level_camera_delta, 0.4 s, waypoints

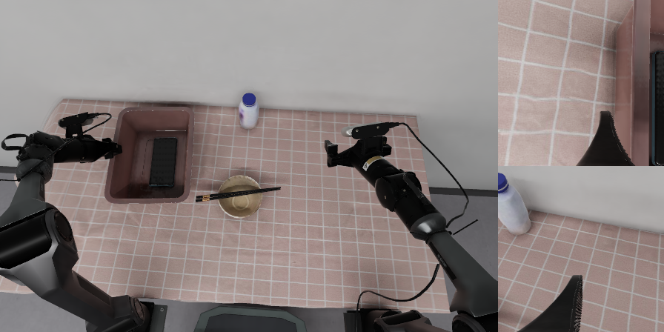R 252 673 361, -16 61 78, 98 1 20, 89. L -375 777 383, 26 87 43, 95 -30 3, 48. Camera 877, 2 92 40, 100 -2 0

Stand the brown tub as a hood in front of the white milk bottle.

R500500500500500500501 L518540515497505496487
